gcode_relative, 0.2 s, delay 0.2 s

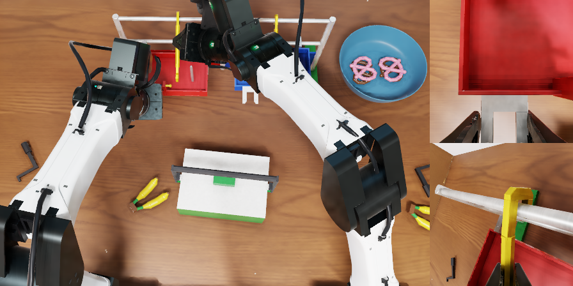R 490 111 190, 42 70 -58, 28 -71 -65, 7. L 390 184 135, 45 0 -89, -1 -100 0, 32. Camera 28 32 901, 33 1 -94, 1 -100 -1

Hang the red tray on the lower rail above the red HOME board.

T1 G91 G1 X0.4 Y-1.4 Z-3.4 A0.0 B-4.4 C-0.1 S0.0
T2 G91 G1 X3.4 Y-0.9 Z0.4 A0.0 B0.1 C0.0 S0.0
